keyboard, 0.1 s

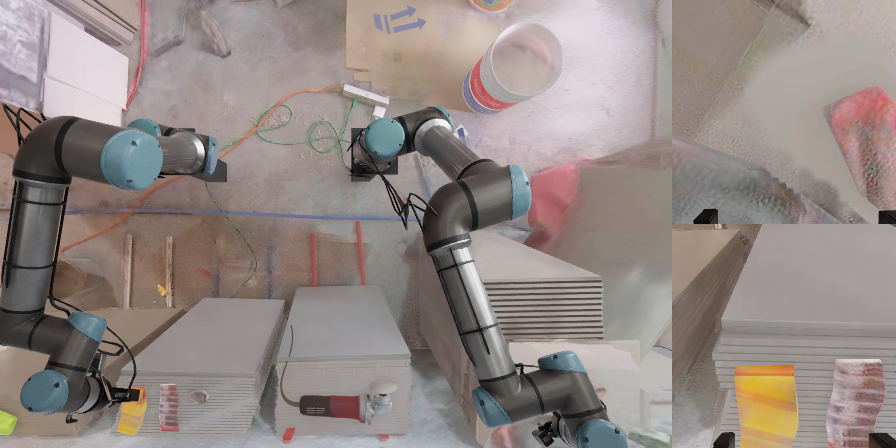R -537 1040 -450, 0 90 -43, 100 0 0, 75. L 562 969 -478, 27 92 -29, 81 -5 58, 88. Camera 1183, 2 100 0, 100 -2 0

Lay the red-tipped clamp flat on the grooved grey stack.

L> d13 w3 k1 q3
